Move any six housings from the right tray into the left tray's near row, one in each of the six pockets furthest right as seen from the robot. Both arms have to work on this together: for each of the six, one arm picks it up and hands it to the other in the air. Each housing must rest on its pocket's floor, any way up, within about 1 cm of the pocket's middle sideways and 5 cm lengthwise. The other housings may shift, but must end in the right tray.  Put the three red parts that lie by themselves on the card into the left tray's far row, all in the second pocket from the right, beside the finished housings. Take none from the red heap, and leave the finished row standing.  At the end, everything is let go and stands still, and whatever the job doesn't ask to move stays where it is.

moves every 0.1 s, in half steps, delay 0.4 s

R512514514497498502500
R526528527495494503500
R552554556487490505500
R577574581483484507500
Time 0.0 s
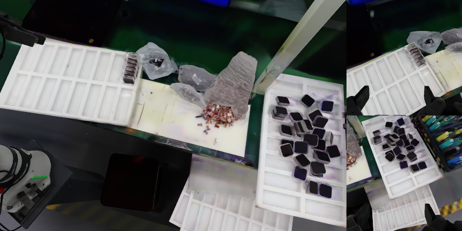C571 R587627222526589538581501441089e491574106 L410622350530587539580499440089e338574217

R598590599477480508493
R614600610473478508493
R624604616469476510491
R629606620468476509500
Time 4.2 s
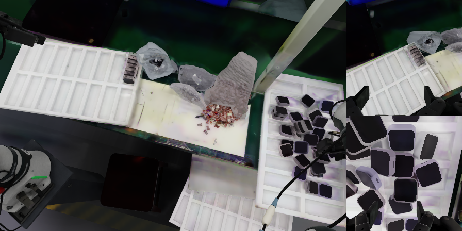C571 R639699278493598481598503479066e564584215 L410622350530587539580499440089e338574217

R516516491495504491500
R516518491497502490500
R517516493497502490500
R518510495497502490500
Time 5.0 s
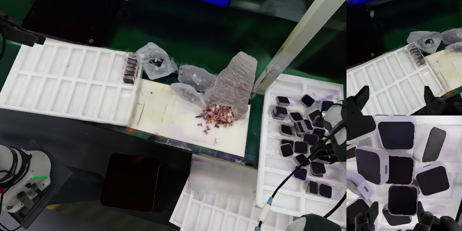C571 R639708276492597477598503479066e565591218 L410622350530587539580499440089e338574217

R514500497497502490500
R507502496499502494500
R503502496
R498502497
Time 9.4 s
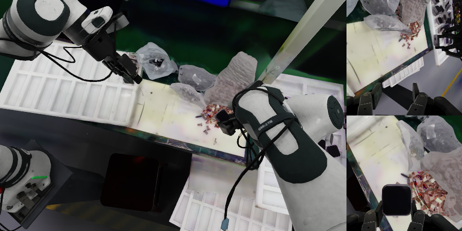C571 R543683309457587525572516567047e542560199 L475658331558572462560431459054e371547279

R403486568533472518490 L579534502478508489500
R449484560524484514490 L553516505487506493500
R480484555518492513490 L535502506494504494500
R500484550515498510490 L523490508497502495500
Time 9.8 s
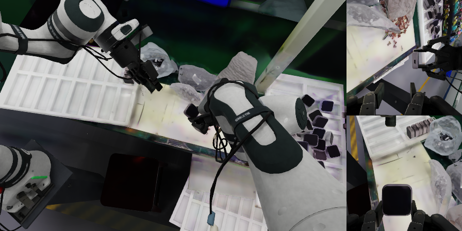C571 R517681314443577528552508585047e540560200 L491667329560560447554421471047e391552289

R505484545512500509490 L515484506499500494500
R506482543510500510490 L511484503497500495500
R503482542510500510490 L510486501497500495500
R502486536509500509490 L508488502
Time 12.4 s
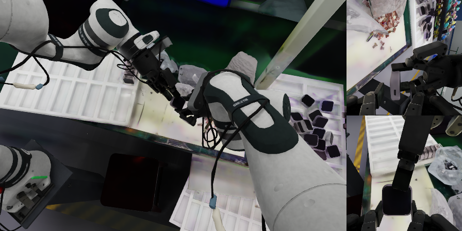C571 R507679322435569532543499590047e543564205 L505672324561551440549416478047e404559295

L502506503505498502460
L502506503505498502466
L501506502504498503476
L502502499504500503484
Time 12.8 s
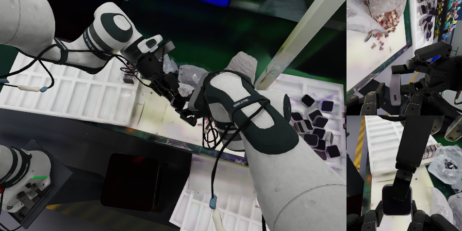C571 R508679322435569532543499590047e543564205 L506674322561551440549416478039e406560296

R496500500498500501519 L500502500504500503484
R494498501498500501519 L498502501501500502484
R494498501498500501519
R495498503500500500513 L496498500
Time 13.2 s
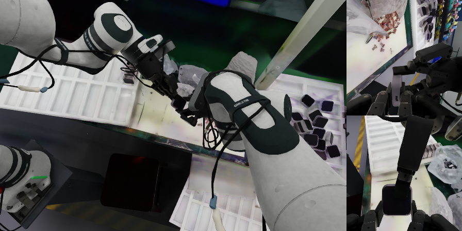C571 R508679322435569532544500590047e543564205 L507675323562552441549416477016e406560295

R509488500 L477484508
R524480494 L459472516
R555474479500496496500 L412466526500498509490
R585474464499494489500 L371460531502498515490
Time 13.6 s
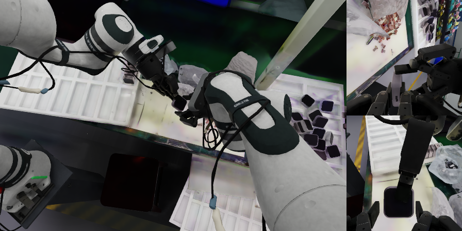C571 R507679321435569531544500590064e543564205 L507675323561553442550417476016e406560295

R616488449497490483500 L335472528504494523490
R632502440496488477500 L317484522506490531490
R636514436494484473500 L309498515506488536490
R635520434493482472500 L311508509508488539490
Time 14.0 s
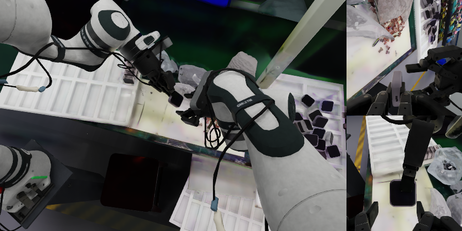C571 R510676321435569531543499590066e543563203 L502675327560557444552419474016e403558295

R633522435495482471500 L314512507510486538490
R632522438496480472500 L317516508510486538490
R631520439498480471500 L318516510510486538490
R632520440499478473500 L319516512510486538490
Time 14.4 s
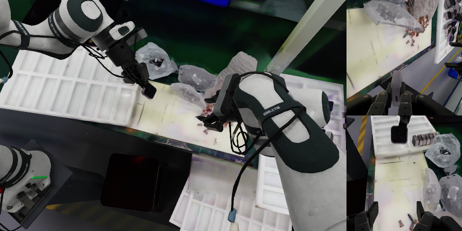C571 R529675314441576527538497592066e544560199 L477675335552568449565429473016e392553292

R633518442499478473500 L318516514512486537490
R633518442499478473500 L321516515512486539490
R634518444499478473500 L321518515512486539490
R635518446498476471500 L322518514512486539490
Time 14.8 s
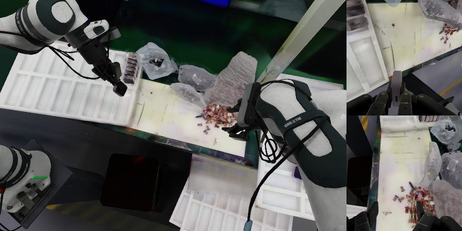C571 R548677306450584521531495595066e546559196 L451680339539581457580447473016e380549287

R634516448498476471500 L323520516512486539490
R635516450497476474500 L323522516512486539490
R635516455497476474500 L324522518514486538490
R638518455497476474500 L323524519514486538490
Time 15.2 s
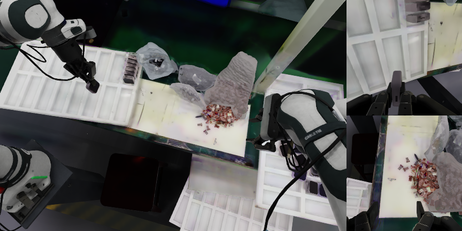C571 R568680297460591516523493597066e548559194 L424684345524590464591467475016e370547283

R638520455497476474500 L327524519510488531490
R640522459499476473500 L329524518507490521490
R642526462499476473500 L358528513504494511490
R645530465499476473500 L384534510501498506490
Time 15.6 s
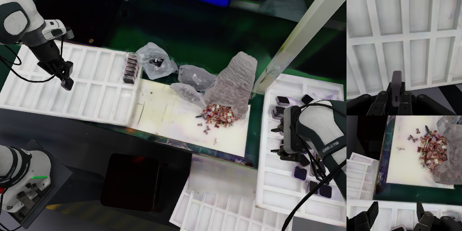C571 R587681288472595511514493599066e550559192 L397688350506596472597488480016e365547280

R646534467498476471500 L425540501
R647534468500476470500 L452544497497504504490
R635544475499478473500 L474546494496504505490
R622552480501480477500 L484548493496504505490
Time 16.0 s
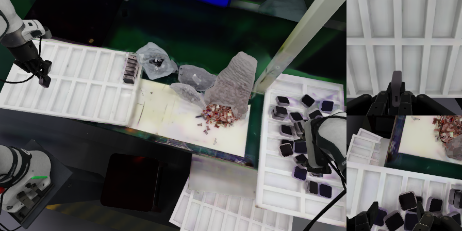C571 R606681279484598506505495600066e553559191 L374691354498597477599498485016e363547280

R594568491501482481500 L492548490
R572578501501484486500 L499548489
R549580509501486490500 L503548489
R536576515501488493500 L506546490
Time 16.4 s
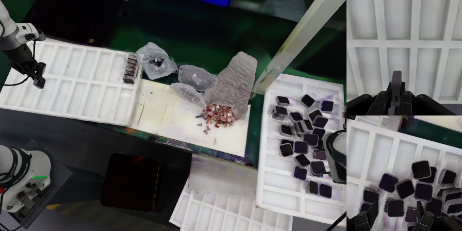C571 R625684271496600503496496600066e557561191 L368696355497597478599500485016e365548284

R528556517502490495500 L503536489
R525538516502492495500 L503524489
R525522516502492495500 L501514490
R524516514502492495500 L502508492
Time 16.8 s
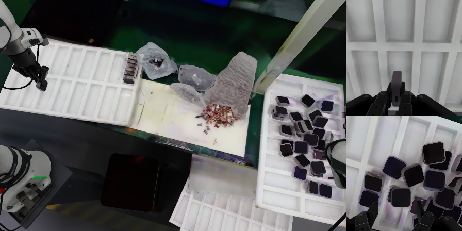C571 R633692269501600503493497600066e561564193 L367702355496597477599501485016e368549290

R522514515502492495500 L502504492
R520516512503492496500 L502504492
R517518511501494497500 L502504492
R513514507 L501504493
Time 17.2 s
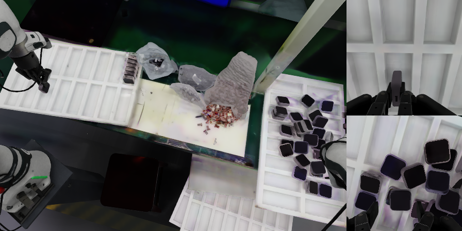C571 R634696269501600503492497600066e563566195 L367705354495597477599502485016e371550293

R507510505 L499502494
R504502503 L495500496
L496498497
R497494499 L496498497
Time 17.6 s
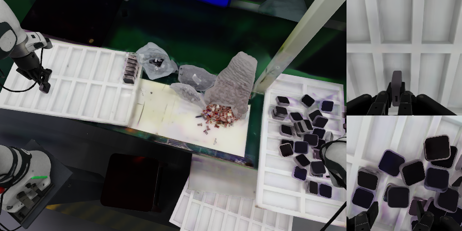C571 R636697270503600503490497599066e563567196 L368705354495597477599501484016e371550293

R497496499
R495496498
R495496498
R495496498
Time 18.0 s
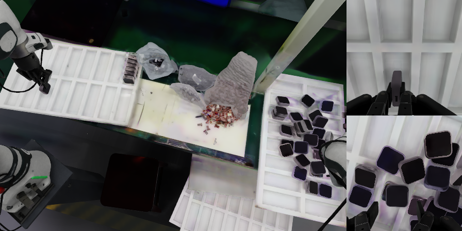C571 R637699271503600503489497599066e565568197 L368706354495597476599501484016e371550294

R495496498
R495496498
R495496498
R500516496 L502506499
R503534494498502501500 L502514499
R505546493 L501518497
R507556492498504501500 L500520500
R510554497 L497520504
R510546501 L497520506
R509540504 L496516509
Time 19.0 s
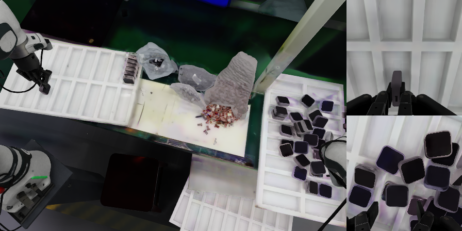C571 R637699271503600503489497599066e565569197 L368706353496597475599500484016e371550294

R510536506 L496514509
R511534508 L497512511504500500530
R511534508 L497510511504500500530
R511528508 L497510511504500500530
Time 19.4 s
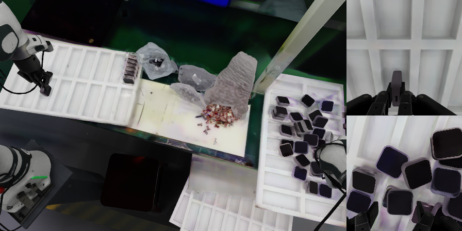C571 R637705269502600502490498599066e567571198 L368707352496597474599500484016e372550295

R511522508 L495508507503500501521
R511516508 L497508504503500501511
R513512507 L498504501
R510510506
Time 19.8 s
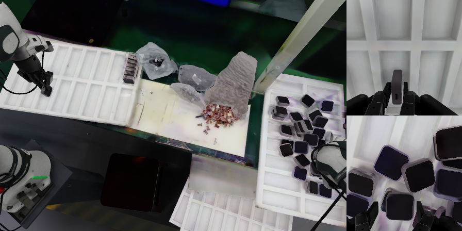C571 R636709269502600502489498599066e568573199 L368708353496597475599499484030e372551296

R509508504
R505506502
hold
hold
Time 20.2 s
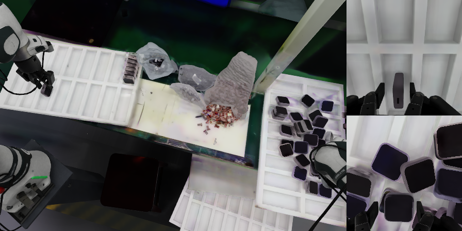C571 R637710270502600502489498599066e569574200 L367709353496597476599500484045e373551297

hold
hold
hold
hold
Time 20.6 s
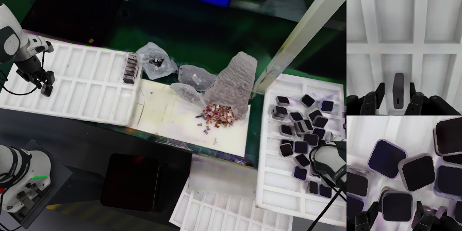C571 R638711270503600503491498600066e569575200 L367709353496597476599500484045e373551297

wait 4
R497498499500500500460 L501480502
R497496499500500500460 L500462504
R497496499500500500460 L501430506
R497496499500500500460 L501402506
R497498499500500500460 L523388503496500497500
R497496499500500500460 L542382502494500494500
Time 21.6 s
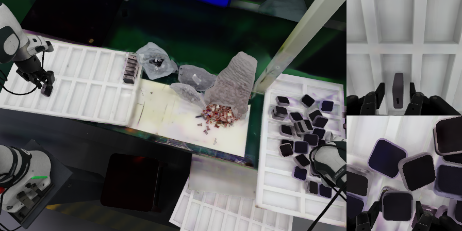C571 R638711270503600503491498600058e569575200 L368708354496597477599500484045e372551295

R497476499500500500460 L579406490493502488500
R496456497 L609432478491506484500
R497430504 L637456470488506482500
R495412507 L648472466487508480500
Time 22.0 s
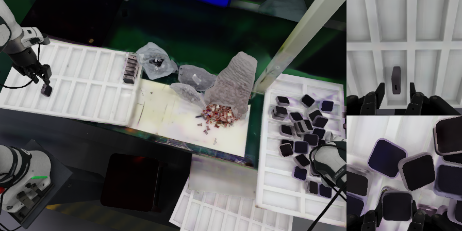C571 R638711270503600503491498600048e569575200 L370697355498597477598498483045e367548287

R481388527498502505490 L650478465485508481500
R468372550498504508490 L648480466487510480500
R419394564498510517490 L645478469486510478500
R374426570500514525490 L646476471486512478500
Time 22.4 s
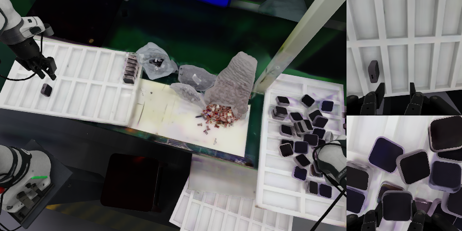C571 R639706271504600504491497600048e568573199 L386687352507597475597488481045e362547278

R338462567503518530490 L646478474486512478500
R322482563503520535490 L647480476487512480500
R317490554504520537490 L648484475487512480500
R316490548504522537490 L648486475485512481500
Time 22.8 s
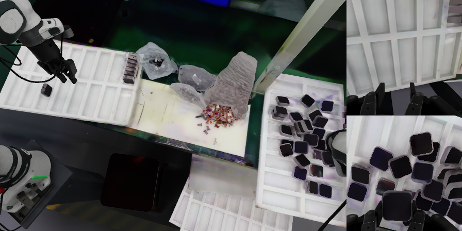C571 R635689278502600503493497600048e563567197 L408684347518594471594475478045e364547278

R317486545503522535490 L650488474485514481500
R316482543503522535490 L651490475487514480500
R314480544503522535490 L654490476486514478500
R315478546503522535490 L656492475486514478500
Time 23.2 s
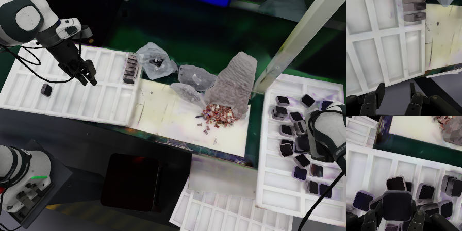C571 R610686289488599506503494600048e558565197 L430680342529590466589462475045e368547279

R317478545503522535490 L656492475486514478500
R320478547505522534490 L657494477487514480500
R323480548505522534490 L658494476487514480500
R325480552506522531490 L660494475487514480500
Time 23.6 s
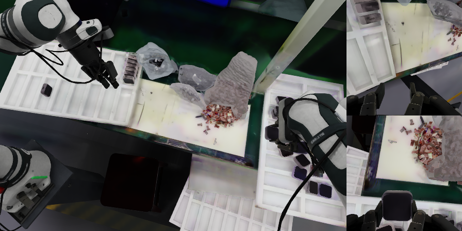C571 R584685298474596510515493599048e553563198 L451676337539584461582450473045e374548282

R329482554506522531490 L661494472486514478500
R330482556506524531490 L663496471486514478500
R332484557508524530490 L656498472487514480500
R337486557507524528490 L651500475487512480500
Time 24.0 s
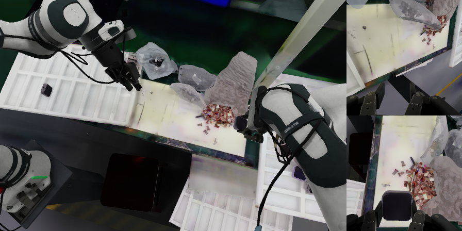C571 R557683305459590515525496597048e549562199 L472673333547577456574439472045e383549286

R367490549505520525490 L626504480489512484500
R394494541503516521490 L601506485490510487500
R440498529503512514490 L568510490492508493500
R472500520503508510490 L542512493494506497500
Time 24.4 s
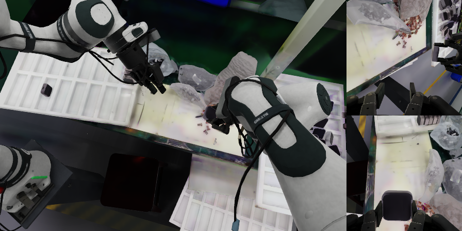C571 R531680313449583522536498593048e545561200 L494669328553568450564429471045e393553290

R492500514502506508490 L527512494495506498500
R496500514501504506490 L519510494496504500500
R498498513503504505490 L518510492496504500500
R498498513503504505490 L516510491496504500500
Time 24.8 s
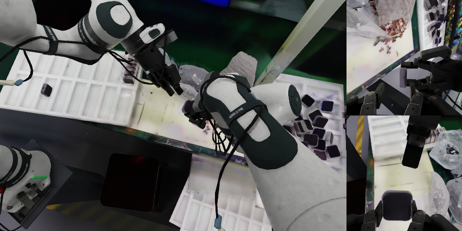C571 R515679318444578526541500591048e543562202 L506668327556564447559424472045e399556293

R497498511 L514512492496504500500
R496498509 L511510496
R498498508 L506506499
R498498505
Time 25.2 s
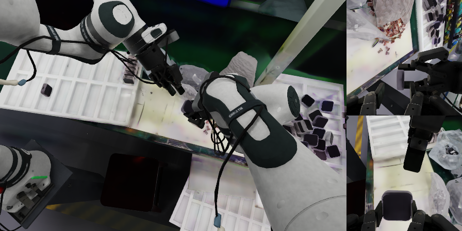C571 R515679318443578527543500590048e543562202 L507669327556563446558424471045e400557294

R498498505
R500498504 L497496502
L496496500
L496496497
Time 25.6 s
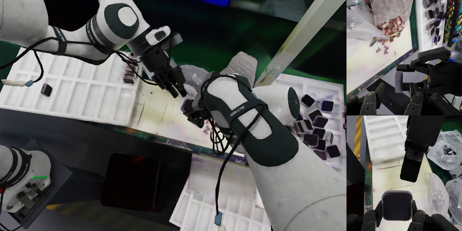C571 R515679319442577528544501590048e543562203 L509670326555562444558423472045e403558295

L498498497
L498498497
L496498497
L496498497
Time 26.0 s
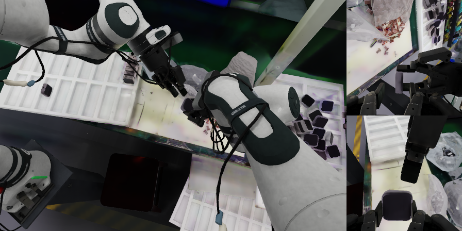C571 R515679320442576528544500590048e543563203 L509670326555562444558423472045e403558295

L497498499
L510510490502500503500
L522522481503500505500
L534534474504500507500
L541544475505498509500
L541548479503496510500
L539546483502496508500
L531536494501496506500
L524526505500494504500
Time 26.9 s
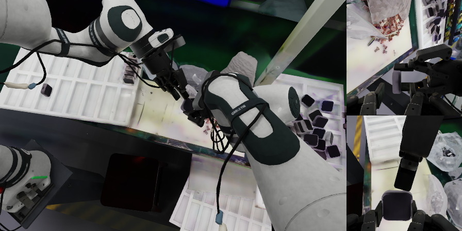C571 R515679320442576528544500590048e543563203 L511671323554563444558424470045e404559294

L519518510502494503460
L516512512502494503460
L515510510502496503460
L514510508502496503468
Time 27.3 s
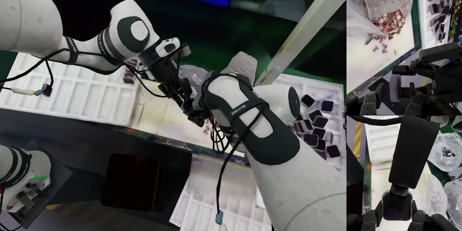C571 R515679320442576528544500590048e543563203 L514676319552564444559425469045e407560294

L513510507499496503478
R496500497 L512508505499498503484
R494500497500498500518 L507508505499498503484
R492498498500498500518 L505506504499498503484
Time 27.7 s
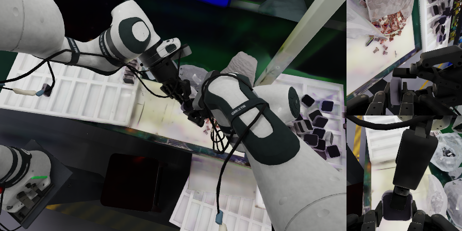C571 R515679320442576528544500590048e543563203 L515676319553565445560426470019e408560294

R489496497500498500518 L503504505
R492496498500498500512 L500502504
R509490495 L480482509
R522482490 L460464515
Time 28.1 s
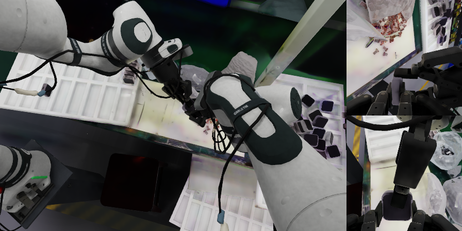C571 R516679320442576529544500590051e544563203 L516677320553565446561426471016e408561295

R540472482497504499500 L415456529503500505490
R559464470496506497500 L370450538504498511490
R585474455494514497500 L327466539507494521490
R602488445493522495500 L302480528507492526490
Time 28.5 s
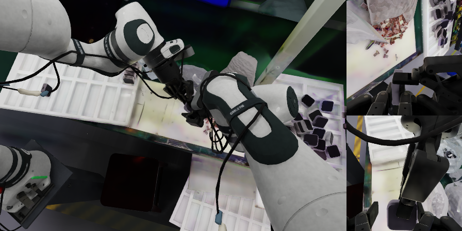C571 R514679320442576528543500590066e543563203 L517678320553566446562427471016e409561295

R611504436490528494500 L294494509508492530490
R611512431487530493500 L296504499507490533490
R609514432487532493500 L298510498509488532490
R608514435489534492500 L301514501509488532490
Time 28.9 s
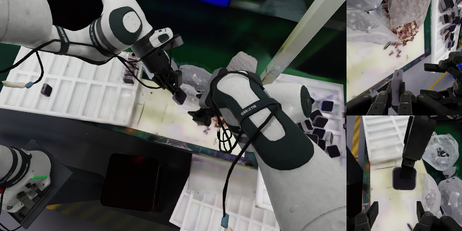C571 R521675319443577530546498589066e543561200 L504676330549572451568433470016e402558294

R608514440491536491500 L301514501510488531490
R611514440490536490500 L304514502510488531490
R611514440490538490500 L307514502510488531490
R611514440490538490500 L310516500510488531490
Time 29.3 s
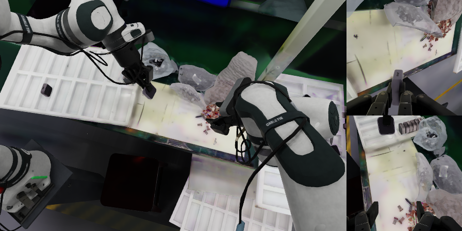C571 R537676312449579534556501583066e544558195 L477678336538582456580447471016e391552290

R611514440490536490500 L312516500510488531490
R611516440491536491500 L314518499510488531490
R611516440490536490500 L316520499510490531490
R613516439490536490500 L318520498510490531490
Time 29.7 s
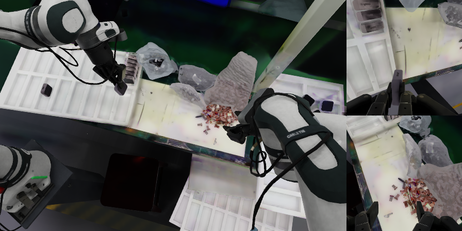C571 R552678306457582538567502574066e544556191 L450683341525590464590465474016e381549287

R610516439490536490500 L321522499509490529490
R612516438490534490500 L323522498509488529490
R612516438488534491500 L332524498506492519490
R612516438487534489500 L341524497503496510490
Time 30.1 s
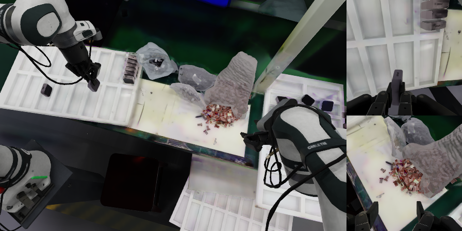C571 R567680300465584541578502562066e545555189 L423687347509595471596484479016e374548284

R612516438487534489500 L380528489
R611518440490534490500 L414532481
R606524443490534490500 L453538473498506497490
R602530445488532491500 L477544471496508497490
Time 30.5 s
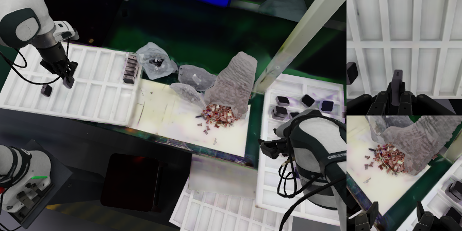C571 R583682293474587543587501550066e547555187 L397690352496597476599500484016e370547283

R586542457489526492500 L491548471496508497490
R569554468492522493500 L495550471496508497490
R552564482493518495500 L500550470495506496490
R540568494495514496500 L504548470495506496490
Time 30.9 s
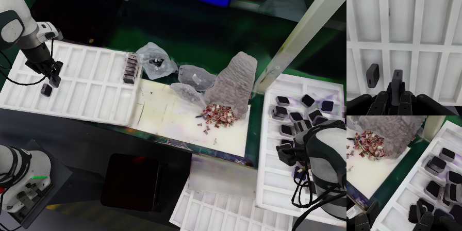C571 R598684286484589543593499536066e549555186 L384694354496597478599501487016e368548284

R531562501496510497500 L508546468494506494490
R524554507498508497500 L510544469495506496490
R521536509499508498500 L510534469495504496490
R519522510501506497500 L509522470495504496490
